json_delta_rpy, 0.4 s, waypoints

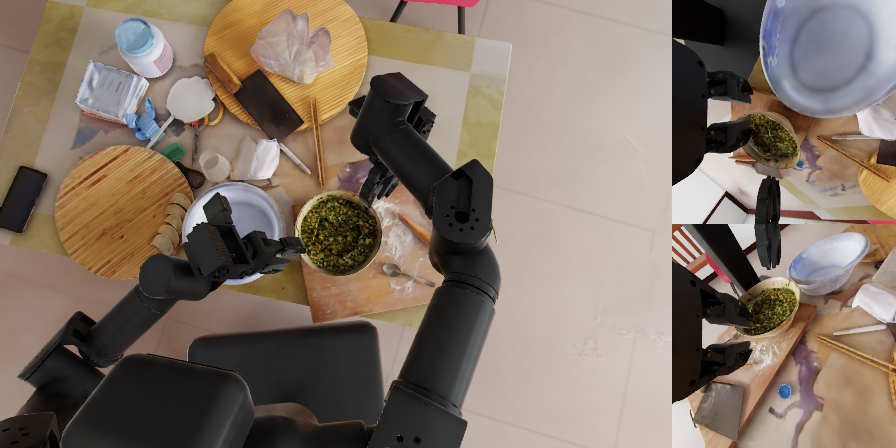R 415 -281 145, -43 24 -87, 45 -78 -44, 27. L 299 -80 145, -2 -50 -87, 45 -78 44, 31. Camera 193 -167 1152, 17 -2 -99, -10 -100 0

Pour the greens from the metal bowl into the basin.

{"right": {"position": {"x": -17.6, "y": 3.1, "z": -35.4}, "rotation": {"roll": 0.0, "pitch": 0.0, "yaw": 0.1}, "grip": 0.34}, "left": {"position": {"x": -0.4, "y": -26.6, "z": -35.1}, "rotation": {"roll": -0.1, "pitch": -0.1, "yaw": 0.4}, "grip": 0.29}}
